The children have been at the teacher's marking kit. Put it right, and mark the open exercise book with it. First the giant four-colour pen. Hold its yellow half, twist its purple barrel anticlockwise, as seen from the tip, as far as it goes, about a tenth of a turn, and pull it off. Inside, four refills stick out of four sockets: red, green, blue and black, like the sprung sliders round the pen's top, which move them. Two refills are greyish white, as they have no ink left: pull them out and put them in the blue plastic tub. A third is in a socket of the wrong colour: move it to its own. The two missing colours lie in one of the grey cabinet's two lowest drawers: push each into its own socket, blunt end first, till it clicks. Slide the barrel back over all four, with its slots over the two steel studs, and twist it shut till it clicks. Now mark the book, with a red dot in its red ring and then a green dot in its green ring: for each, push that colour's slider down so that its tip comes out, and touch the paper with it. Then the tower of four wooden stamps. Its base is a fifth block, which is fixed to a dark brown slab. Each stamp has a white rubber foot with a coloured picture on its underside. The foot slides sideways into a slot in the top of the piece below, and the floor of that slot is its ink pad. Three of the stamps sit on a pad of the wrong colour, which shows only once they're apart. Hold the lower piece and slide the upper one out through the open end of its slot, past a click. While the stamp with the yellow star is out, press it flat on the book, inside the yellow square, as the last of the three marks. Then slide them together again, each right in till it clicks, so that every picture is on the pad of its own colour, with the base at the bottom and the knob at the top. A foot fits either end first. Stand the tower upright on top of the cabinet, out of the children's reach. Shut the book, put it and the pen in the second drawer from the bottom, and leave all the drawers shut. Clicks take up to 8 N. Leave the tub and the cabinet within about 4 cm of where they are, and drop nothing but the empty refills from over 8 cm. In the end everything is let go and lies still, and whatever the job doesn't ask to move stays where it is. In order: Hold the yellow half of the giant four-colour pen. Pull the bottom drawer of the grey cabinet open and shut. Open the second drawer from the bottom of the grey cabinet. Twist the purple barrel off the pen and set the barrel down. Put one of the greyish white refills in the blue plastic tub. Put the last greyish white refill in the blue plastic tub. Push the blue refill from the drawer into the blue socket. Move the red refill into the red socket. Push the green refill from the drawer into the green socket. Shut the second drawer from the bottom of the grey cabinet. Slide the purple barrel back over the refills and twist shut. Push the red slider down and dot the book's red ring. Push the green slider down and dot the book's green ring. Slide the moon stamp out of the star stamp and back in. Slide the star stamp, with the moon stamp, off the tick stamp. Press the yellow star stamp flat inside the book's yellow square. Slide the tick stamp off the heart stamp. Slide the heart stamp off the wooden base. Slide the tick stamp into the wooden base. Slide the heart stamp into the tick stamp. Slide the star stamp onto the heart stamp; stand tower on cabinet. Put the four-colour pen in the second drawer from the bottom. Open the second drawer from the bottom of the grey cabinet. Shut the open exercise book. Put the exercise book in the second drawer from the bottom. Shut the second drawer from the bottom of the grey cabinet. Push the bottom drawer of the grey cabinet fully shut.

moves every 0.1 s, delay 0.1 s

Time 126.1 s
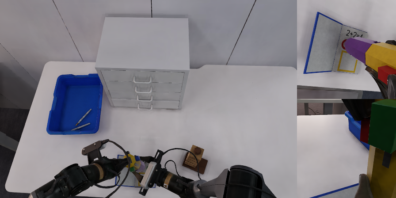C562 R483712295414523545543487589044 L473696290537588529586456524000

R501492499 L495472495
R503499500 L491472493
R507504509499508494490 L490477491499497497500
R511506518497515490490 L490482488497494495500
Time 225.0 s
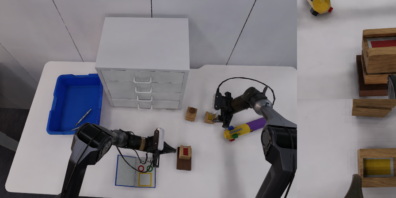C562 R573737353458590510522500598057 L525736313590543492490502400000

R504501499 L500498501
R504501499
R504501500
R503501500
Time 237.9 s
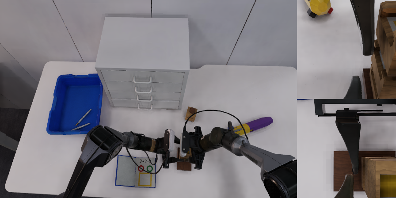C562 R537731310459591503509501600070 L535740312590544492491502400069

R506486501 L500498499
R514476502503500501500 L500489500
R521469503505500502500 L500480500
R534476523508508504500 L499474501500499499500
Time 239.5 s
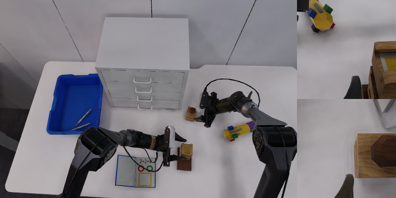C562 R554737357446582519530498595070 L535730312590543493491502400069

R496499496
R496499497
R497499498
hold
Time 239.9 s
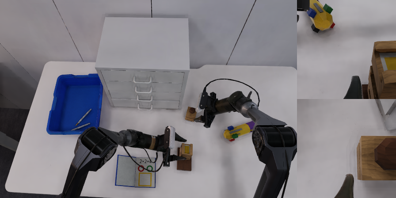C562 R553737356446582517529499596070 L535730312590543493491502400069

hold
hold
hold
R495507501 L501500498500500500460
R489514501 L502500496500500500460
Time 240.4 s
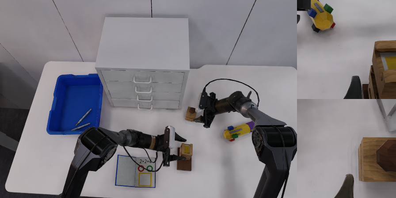C562 R553737356445582517529500596070 L535730313590543493491502400062

R485520503 L502500496500500500460
R485524506 L502500497501500500460
R489521507 L502499498501500500460
R493516507 L503499498501500499460
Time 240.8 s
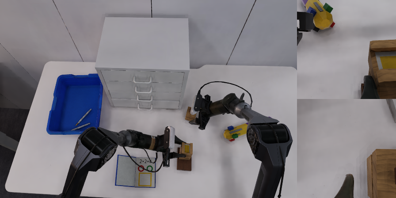C562 R548743355445582515528501596070 L535731312590543493491501400046

R497509507 L503500498
R500504506 L502500498
R501502505 L502499498
R501502505 L502499498
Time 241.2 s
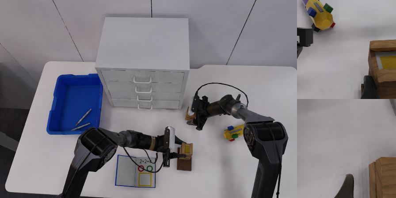C562 R546746356445582515528501596070 L535731312590543494492502400046

R501502505 L502500498
R501502505 L501500499
R501501503
R501501502
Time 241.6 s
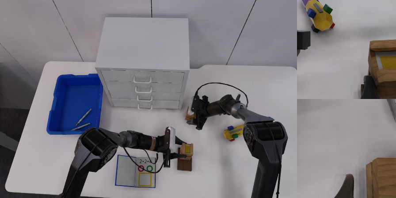C562 R546746357445582516529500596070 L536730312590543494492503400046

hold
hold
R500500500500500500460
R500500500500500500460
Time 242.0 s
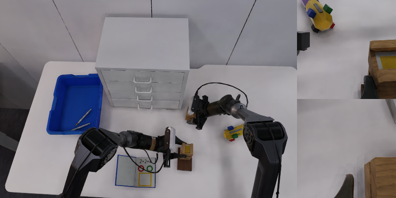C562 R547746357446582517529500596056 L536730312590543494492503400046

R500500500500500500460
R500500500500500500460
R500500500500500500460
R500500500500500500460
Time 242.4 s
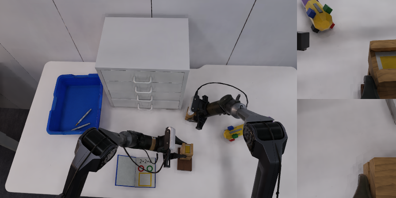C562 R547746357446582517529500596046 L536730312590543493492502400046

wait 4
R500493500
R500486500
R497473489500498501490
R494460478500495501490
R490452460499490501490
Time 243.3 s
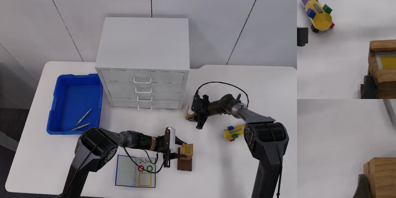C562 R547743356446582517529499596046 L536731312590543493492502400046

R487452446497488499490
R485452439497487499490
R485453437499487499490
R489466444499490500490
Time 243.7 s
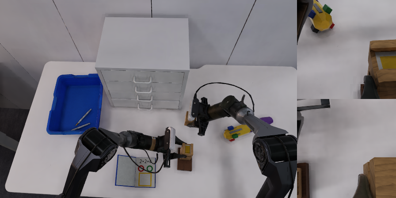C562 R542727342444582511517499598046 L536731312590543493492502400046

R492479451500493500490
R496491469499496500490
R499495483
R501496494
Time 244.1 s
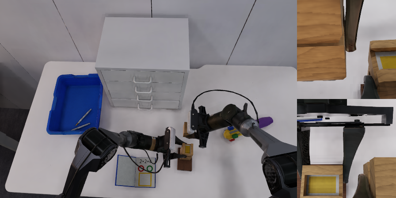C562 R538720328443582506510499600046 L536731312590543493492502400046

R501496496
R501497496
R501497496
R501498497
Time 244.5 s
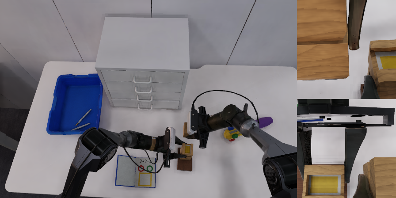C562 R538720328443582506510499600046 L536731312590543493492502400046

R501499497
R501500497
R501500498
hold
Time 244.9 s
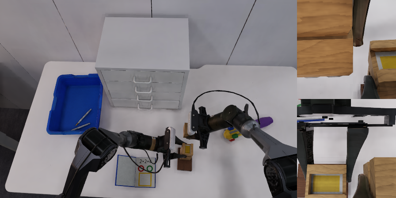C562 R539719327443582506509499600046 L536731312590543493492502400046

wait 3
R499500499
R498500498500501500490
R498500496
R498501494
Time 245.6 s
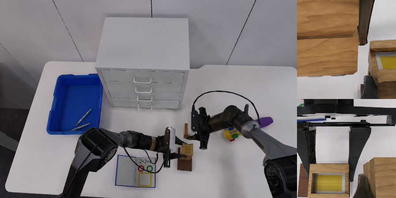C562 R539719326443582505509500600046 L536731312590543493492502400046

R498501494
R498501495
R498500497
R498500497
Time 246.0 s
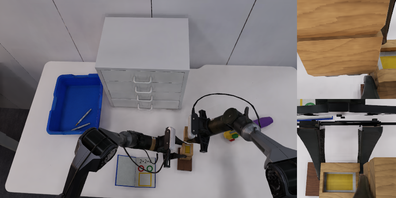C562 R539720323444583504508501600046 L536731312590543493492502400046

R497500498
R497500499
R497500500500502501490
R497501499
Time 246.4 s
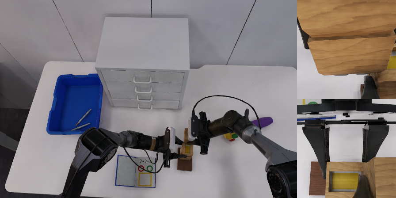C562 R539720322444583505509500600046 L536731312590542493491502400046

R497503499
R497504499499501501490
R497505498
R497505499
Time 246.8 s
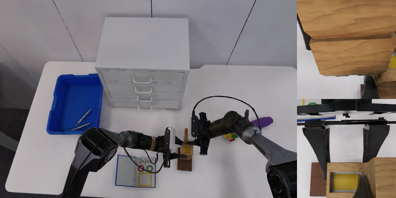C562 R538720322444583505510501600046 L536731312590542493491502400046

R497506498
R497505498
R497503495
R497501491
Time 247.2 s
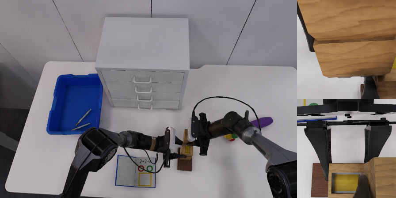C562 R538720321443582505510501600046 L536731312590542493491502400046

R497501487
R497500484
R498501484
R498501485
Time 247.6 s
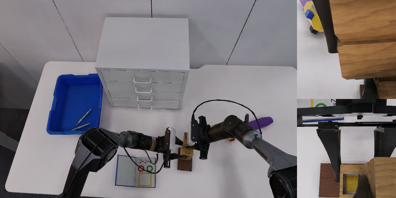C562 R538720317443582504509501600046 L536730311590542493491503400046

R499501487
R499501487
R498502484
R497502482 L499500503
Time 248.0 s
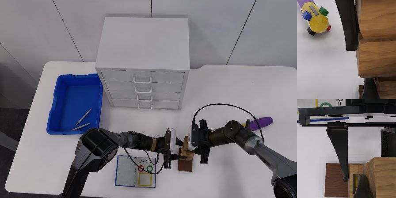C562 R538720314444583507510499599046 L536730310590542492490503401046

R496503481497498500490 L498501504
R496503480496497500490 L498501505
R496503483496497501490 L498501506
R497502489496498501490 L499501504
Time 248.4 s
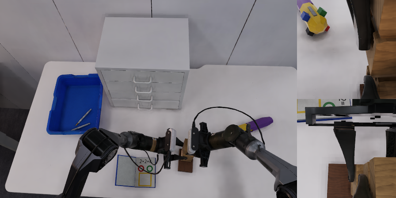C562 R538720311444583508510498599046 L536730310590542491489503401046

R498502496497499501490 L499500503
R498502501 L499501503
R498502501 L499501502
R498502500
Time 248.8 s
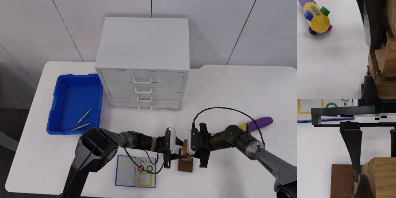C562 R537720311444582507510499599046 L536730311591542492491502400046

R498502499
R498502499
R499502498
R499501498 L501500498
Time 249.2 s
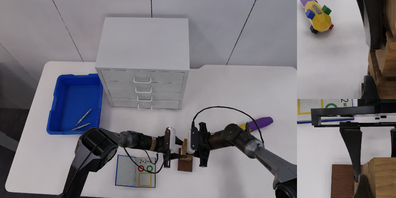C562 R537720311444582506510500600046 L536730311590542493491502400046

R499501498
R499501498
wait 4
R500500499500500500526
R500501499500500500526
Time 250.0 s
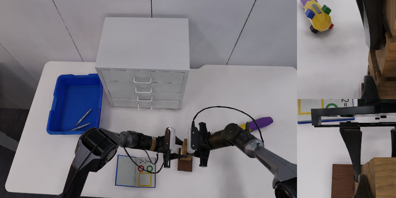C562 R537720311443582505510500600048 L536731311590542493491502400046

R500501500500501500521
R501500503
R501500504
R501500504
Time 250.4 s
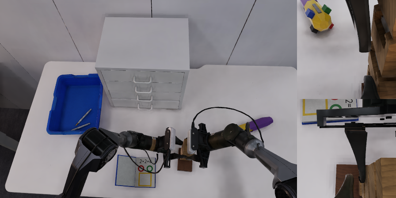C562 R537720310443582504509502600070 L536731311590543493491502400045

R501500504
R501500503
R500500502
R504494501
R508487500
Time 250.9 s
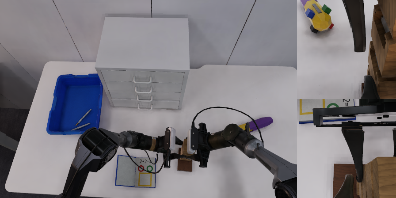C562 R537720311443582505510501599070 L536731311590543493491502400045

R513480499 L500493500
R517475498 L500487500
R519479504500503498500 L498471505498495498490
R520486509500508497500 L497456508495491495490
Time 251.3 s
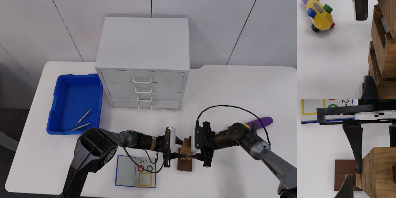C562 R540715310443582506511501599070 L535730312590544494492503400045

R529489518500517495500 L493440515492483491490
R538489524500524493500 L490429522490476487490
R547489527499531492500 L484426526489471486490
R553491528499534490500 L480426528490470486490
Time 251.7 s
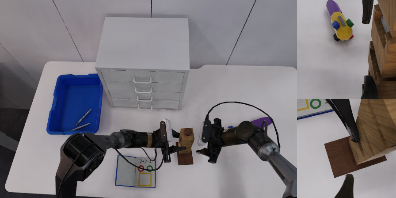C562 R552712315451586516534502594070 L531712319591539514517494402045

R558495524498538489500 L478429527491471489490
R561499521497540488500 L478430526493472491490
R561503517497542487500 L480432523495474494490
R560505514497543487500 L483433521497476497490
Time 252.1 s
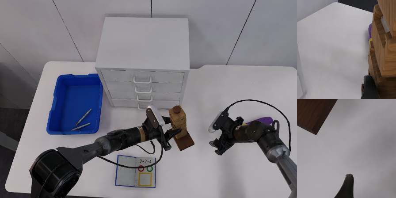C562 R568712320469591526567501574070 L523694328585536538546487412045

R556507513499544487500 L485431521500478500490
R553509512500544487500 L486426522503479502490
R546511512502543489500 L485422523504480502490
R540513512503541491500 L483422523505481503490
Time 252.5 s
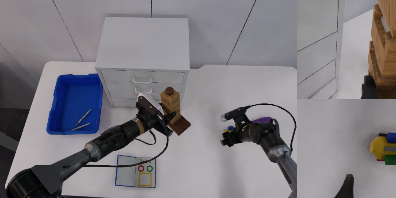C562 R585715322498595531594491533070 L516676336568542560569490428045

R531514514504539493500 L481423524505481504490
R526514515506538495500 L479424525505482504490
R521515518508539498500 L478427529505482503490
R518514521510540500500 L478431533505482503490
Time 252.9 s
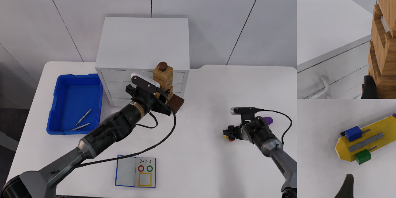C562 R596721324522593529597483482070 L508652347546544577586499449045

R515515523511542502500 L482445541504484502490
R514516523511543503500 L483456547503485502490
R512517520510543503500 L486470554503488500490
R512518517508544504500 L487479558503489499490
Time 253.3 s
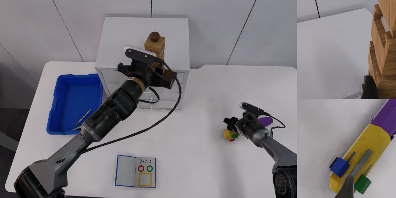C562 R599727329531591526580489441070 L503640360531545584593502464045

R512519513507543503500 L487487561504492498490
R514521510506543503500 L487492563504493498490
R513515506504533501500 L490495547505496498490
R511509503503522500500 L494495530505498498490
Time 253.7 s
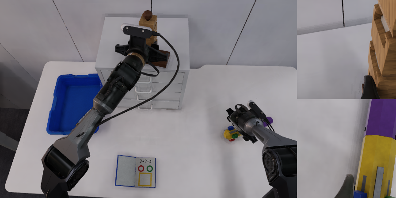C562 R600734334536592517545499411070 L498642381521547586597502476045

R509503501501511499500 L499494513506500498490
R507500500500505498500 L503492504506502498490
R506499500499502498500 L504495503506502498490
R506499500 L503498502505502499490
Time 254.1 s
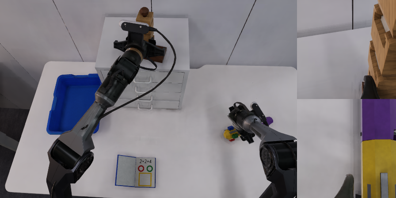C562 R600736334537592514533501406070 L496644386519546587597502477045

R506499500 L503498501504501499490
R506499500 L503497501504501499490
R505499500 L503497501503501499490
R504499500 L503497501
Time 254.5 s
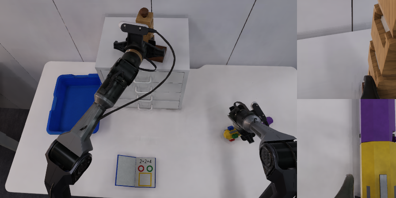C562 R601736334538591513532500405070 L496644386520544588597502477045

R502499500 L503497501
L503497501
L503497501
L502497500
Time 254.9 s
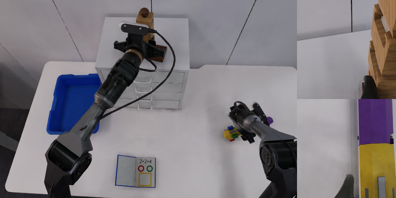C562 R602736334539591513531500405070 L497644386520543588597502477045

L502497500
L501498500
L501497500
L501498500
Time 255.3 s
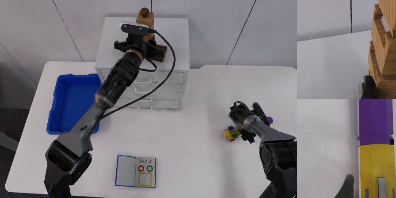C562 R602736334539591513532500405070 L497644387521543588597502476045

L501498500
L501498500
L501498500
L501498500
L501498500
hold
L500498500
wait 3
R504510503 L500499500500500500526
R508520506 L500499500500500500526
R510528508 L500500500500500500521
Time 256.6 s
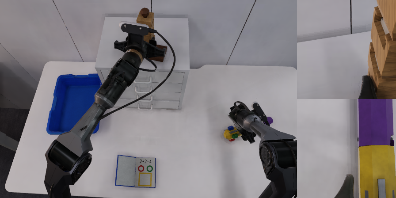C562 R603737334540591512532499405070 L497643387521541589597501476057

R511530509 L500505499
R508525508 L498506494
R506520507 L496506488497499501500
R502511506 L495502480497499501500
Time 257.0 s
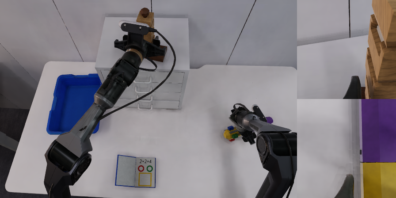C562 R607746335540591511532498405070 L497642386522541589597501476070

R500505504 L493497476
R499502503 L493496477
R498501503 L493499481
R498501503 L494504489497498502500
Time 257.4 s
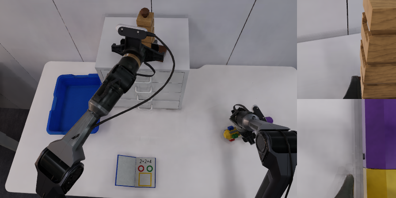C562 R607748336540591512532498405070 L496639379522540589597501475070

R498501502 L495508495497498502500
R499501502 L495510498497498502500
L496510498497498502500
L496509498497499501500
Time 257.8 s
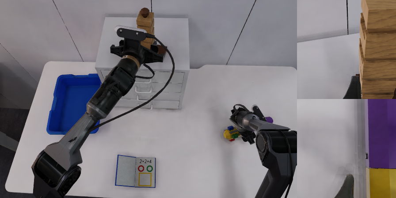C562 R607748336539591513532500405070 L496638377522540589597501475070

L496508498497499501500
L497507499
L497505500
L498503500
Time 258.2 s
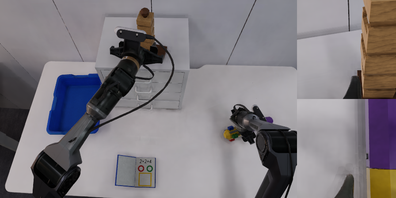C562 R607748336539591513532500405070 L495639377521542588597502476070

L499502500
hold
hold
hold
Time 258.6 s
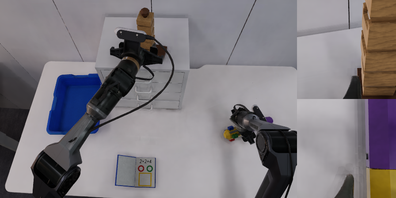C562 R607748336539591513532500405070 L495640376521543588597501476070

hold
R499500500500499500460 L499512492497506506460
R499500500500499500460 L498524485495512511460
R500500500500499500460 L497540472493521518468
R500500500500499500460 L498549463494528522487
